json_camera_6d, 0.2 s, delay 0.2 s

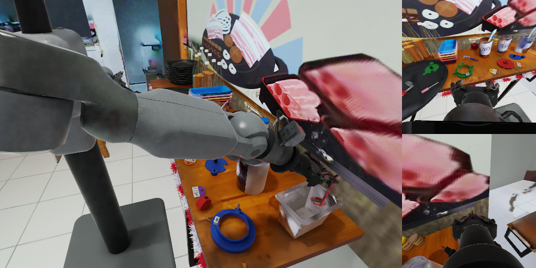R 355 124 521, 86 39 32, -1 65 -76, 3. L -297 -163 1162, 80 49 35, 4 53 -85, 89. Camera 590, -1 -85 -53
{"right": {"position": [0.355, 0.124, 0.521], "rotation": [0.506, -0.651, -0.565, -0.014, 0.649, -0.760], "gripper": 0.003}, "left": {"position": [-0.297, -0.163, 1.162], "rotation": [0.595, -0.695, -0.403, 0.044, 0.529, -0.848], "gripper": 0.089}}

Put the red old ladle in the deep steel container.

{"right": {"position": [0.353, 0.161, 0.543], "rotation": [0.515, -0.651, -0.558, -0.013, 0.645, -0.764], "gripper": 0.000}, "left": {"position": [-0.297, -0.163, 1.162], "rotation": [0.595, -0.695, -0.403, 0.044, 0.529, -0.848], "gripper": 0.089}}
